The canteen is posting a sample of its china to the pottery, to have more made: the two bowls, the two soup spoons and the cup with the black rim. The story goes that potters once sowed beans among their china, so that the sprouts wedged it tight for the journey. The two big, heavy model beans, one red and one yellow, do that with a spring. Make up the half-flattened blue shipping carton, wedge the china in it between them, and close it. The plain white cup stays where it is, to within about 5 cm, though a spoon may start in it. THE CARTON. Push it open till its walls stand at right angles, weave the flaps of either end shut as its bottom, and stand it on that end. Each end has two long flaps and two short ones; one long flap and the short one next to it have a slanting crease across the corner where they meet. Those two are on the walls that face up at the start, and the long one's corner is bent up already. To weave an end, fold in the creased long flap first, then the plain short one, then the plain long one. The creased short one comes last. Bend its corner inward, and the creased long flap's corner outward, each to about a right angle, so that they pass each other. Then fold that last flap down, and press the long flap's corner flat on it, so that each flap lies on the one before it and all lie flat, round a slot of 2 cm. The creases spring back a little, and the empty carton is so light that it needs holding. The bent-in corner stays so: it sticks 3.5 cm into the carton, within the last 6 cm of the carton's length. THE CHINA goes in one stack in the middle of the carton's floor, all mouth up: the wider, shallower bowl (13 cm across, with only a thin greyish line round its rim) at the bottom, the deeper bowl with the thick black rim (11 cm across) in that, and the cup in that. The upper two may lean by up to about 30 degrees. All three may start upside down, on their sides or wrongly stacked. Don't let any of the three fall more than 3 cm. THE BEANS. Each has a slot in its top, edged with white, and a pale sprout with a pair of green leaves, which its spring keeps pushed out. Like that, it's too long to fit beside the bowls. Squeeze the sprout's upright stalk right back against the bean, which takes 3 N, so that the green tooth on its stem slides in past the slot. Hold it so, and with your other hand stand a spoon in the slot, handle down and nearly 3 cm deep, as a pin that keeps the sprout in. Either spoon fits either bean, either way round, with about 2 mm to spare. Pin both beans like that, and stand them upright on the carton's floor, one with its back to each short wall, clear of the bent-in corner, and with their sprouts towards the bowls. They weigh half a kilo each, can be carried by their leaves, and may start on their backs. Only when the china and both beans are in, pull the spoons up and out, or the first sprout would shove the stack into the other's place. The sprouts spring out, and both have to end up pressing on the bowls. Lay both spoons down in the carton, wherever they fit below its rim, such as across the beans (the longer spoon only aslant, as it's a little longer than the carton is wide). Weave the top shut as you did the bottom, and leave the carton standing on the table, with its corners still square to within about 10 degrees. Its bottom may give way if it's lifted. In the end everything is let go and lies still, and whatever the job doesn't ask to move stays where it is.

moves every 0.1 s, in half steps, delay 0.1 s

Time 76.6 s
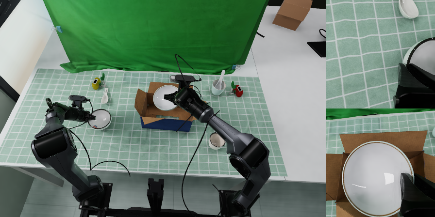C559 R525687374504584553599502490010 L416725372525589537596484475010

R498566506483494489490
R500572504483496489490
R502574505483498489490
R502574505488500491490
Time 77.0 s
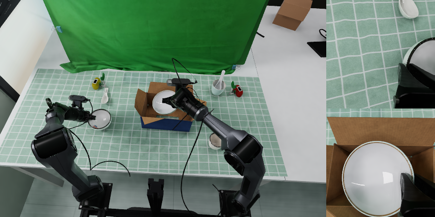C559 R524698375507589546600496493010 L416725372525589537596484475010

R503576503491500495490
R503578503
R502580505
R504580508
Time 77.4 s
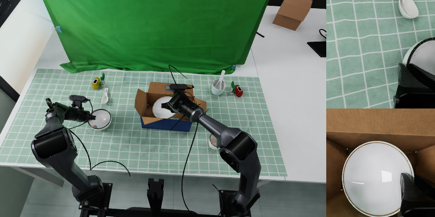C559 R524707374508590542600494493010 L416725372525589537596484475010

R505578508
R505564508
R506548507
R506536507
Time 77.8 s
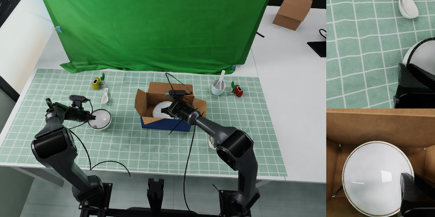C559 R523718374508591542600494493010 L416725372525589537596484475010

R506532507
R507526505
R507520505
R508514503
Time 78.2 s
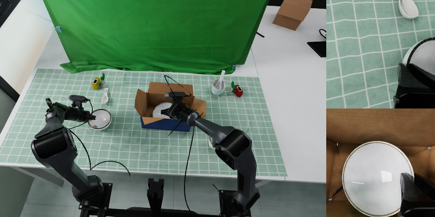C559 R523721375508590542600495493010 L416725372525589537596484475010

R508512503
R507512505
R508512503
R508512503
R508512503
R508512503
R508512503
R505512504
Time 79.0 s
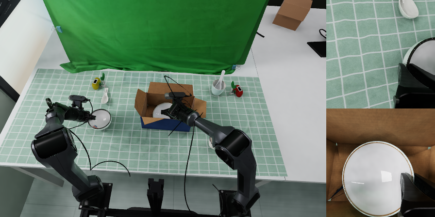C559 R524721375508590542600494493010 L416725372525589537596484475010

R504508501
R504504501
R502504501
R502504501
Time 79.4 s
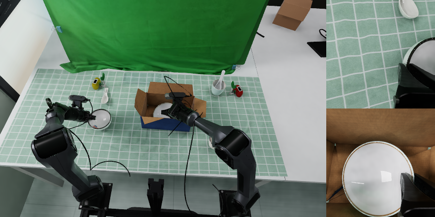C559 R524722375508590542600494493010 L416725372525589537596484475010

R502504501
R502504501
R502504501
R502504501
R502504501
R502504501
R502504501
R502504501500500500514 L500480500
R502504501 L501460498
R503502499500500500513 L514416480509496505491
R500500496 L527386461517490513491
R498486495 L551372455520490514491
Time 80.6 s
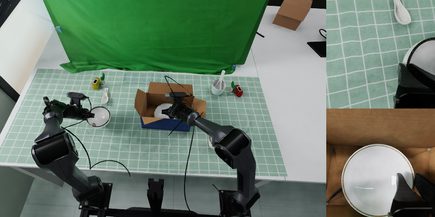C559 R525722376508590543600494493025 L417712370521588544597489476010

R498472493 L571380452519492511491
R498458493 L590392459516498508491
R499446491 L601400465517502506491
R502424488502500501500 L611406477515504501491
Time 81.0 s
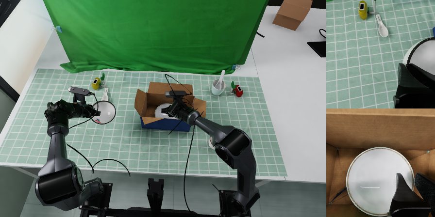C559 R524718377508589544600495493025 L432691363515583553597498475010

R502406488505500504500 L617406490516506497491
R501392485509500505500 L624414499514506492491
R499388485511498506500 L630422506510504489491
R527392457510504512500 L637436515505500487491
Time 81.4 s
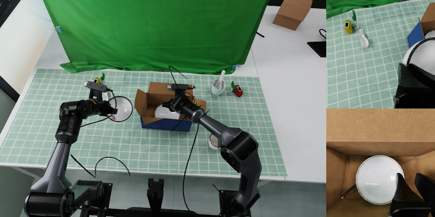C559 R525703378506587549600499491025 L454676361521579558595499468010

R556398429511512517500 L641448522500498487491
R584430401506518517505 L645474534498490489491
R597460387502522518505 L647492541495486490491
R606492386500524517505 L642520555494478493491
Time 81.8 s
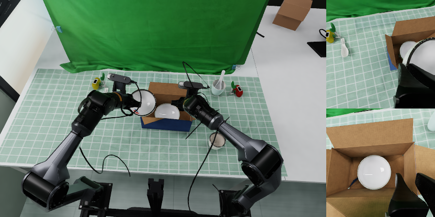C559 R537689364503584554598508483029 L478670364525579557595492469010

R609510389501524515500 L635542563494472498491
R609528391501526515500 L613574570494470504491
R606540392499528515500 L595596571493470508491
R605558400496532511500 L558570551495480507491
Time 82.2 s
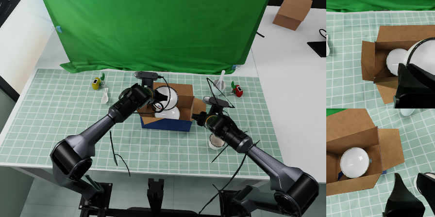C559 R556692346504584553593516468032 L498681373514583555599493485010

R602572408495534509500 L528534529500488504491
R592596423483536500500 L510504514504496500491
R583614437471536491500 L505492510507498498491
R550580463477522494500 L507492511505500498491
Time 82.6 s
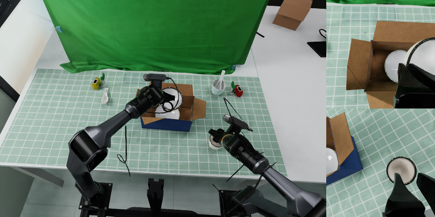C559 R573707333514588545584513448032 L501687376509584553599495490010

R524542481487510495500 L507494511
R505514491 L507494511
R500508494 L505496508
R501506492 L505496508
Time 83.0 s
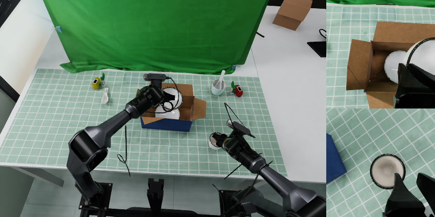C559 R576711331517590540582510443032 L501686376509584553599495490010

R501508492 L505496508
R501506492 L505496508
R501506492 L505496508
R501508492 L505496508
R501508492 L505496508
R501506492 L506496507
R501506492 L504498506
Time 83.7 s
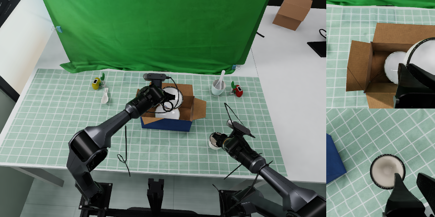C559 R576711331517590540582510443032 L501686377510583554599495490010

R501506492 L503500503
R501506492 L503500503
R501506492 L503502503
R500506494 L503502503
R500506494 L503502503
R501504496
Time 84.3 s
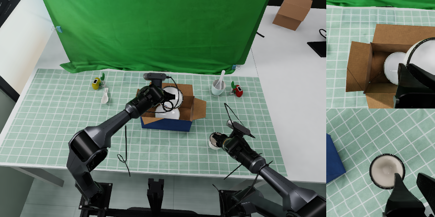C559 R576712331518590540582509443032 L502686377510583555599495490010

R501504496
R501504496
R500504496
R500502496
R500502496
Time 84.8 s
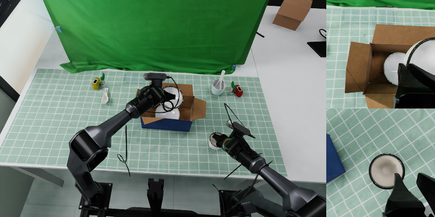C559 R576712331518590539582509443032 L502686377510583555599495490010

R501502496
R501502496
R501502496
R501502496
R501502496
R500502496
R500502496 L497518501493496506491
R501502496 L495536502485494512491
R501502496 L493556502479492516491
R501502496 L491570497476494519491
R501502496 L492576493479496518491
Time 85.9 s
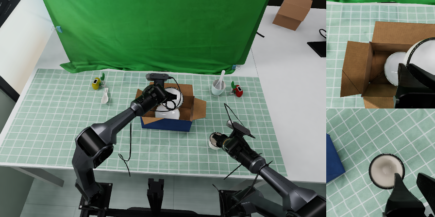C559 R576712331518590539582509443032 L503693379504587549600500492010

R501502496 L493576491482498515491
R500502496 L495574492486500508491
L493576491492500505491
L494580493495500502491
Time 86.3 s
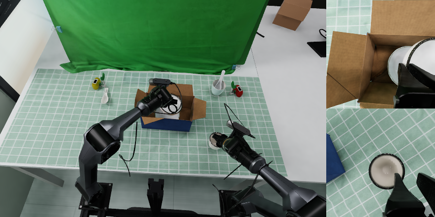C559 R576712331518590539582509443032 L503704378499590544600505492010

L494582493
L493564495
L492546497
L491534497
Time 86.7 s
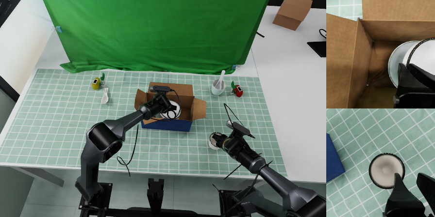C559 R576712331518590539582509443032 L503714378499590543600505492010

L491530497
L489524496
L489518494
L488516493494498504491
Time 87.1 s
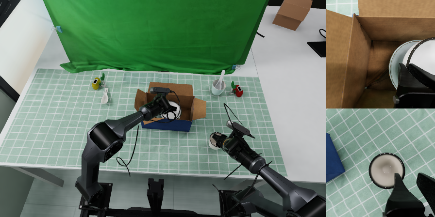C559 R576712331518590539582509443032 L503716378500590544600504492010

L488516493494498504491
L488514493494498504491
L488514493494498504491
L488512493
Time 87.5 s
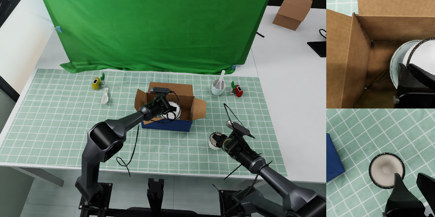C559 R576712330518590539582509443032 L503716378500590544600504492010

L488512491
L488510491
L488510493
L488512491
L490510492
L489510494
L488510493
L488510491
R504518508 L488510491497498503514
R507536515 L488510491
R509548522 L490510492497498503514
R508548531 L488510493496500505505
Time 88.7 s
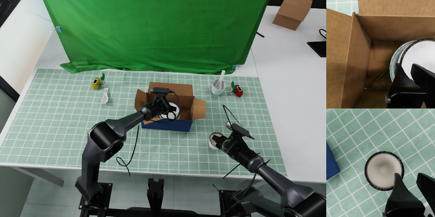C559 R577717330519591536582506443032 L503716378500590544600504493024

R503530527506498502500 L488496493494500504500
R499512519506498502500 L486480491494500504500
R498500512506498502500 L486468491496500505500
R498498510 L483462487494498504500
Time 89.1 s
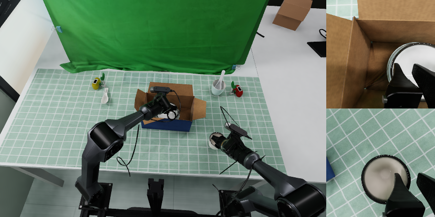C559 R577721332518591537582507443032 L504713379501589545600503492026

R499498508 L484450486497498501500
R500498511 L484440486501498498500
R500498511 L484432486503498497500
R498496510 L484428486505498498500
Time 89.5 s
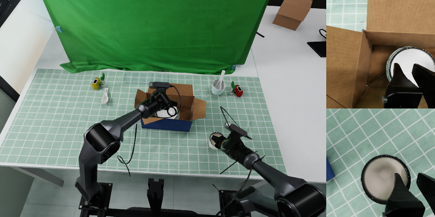C559 R577721332518591537582507443032 L504703379503588548600500493026

R499496508 L455420471500514496500
R499498508 L428412458493528495500
R499498508 L399426444491540497500
R498496510 L381448435488544498500
